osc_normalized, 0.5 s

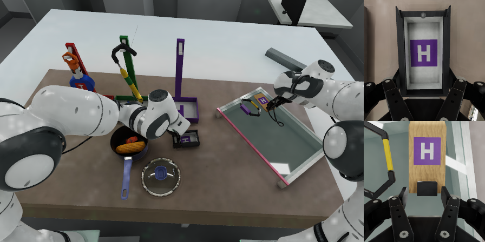R 666 -501 89, 22 11 -97, 44 -90 0, 56. L 471 -14 22, 4 -26 -97, -99 -15 0, 75. Camera 5 0 851, 57 -2 -82, 4 -100 5

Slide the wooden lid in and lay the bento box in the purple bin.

[-0.001, 0.000, -0.001, 0.000, 0.000, 0.000, -0.27, 0.010, -0.009, 0.006, -0.003, -0.005, -0.005, 0.20]
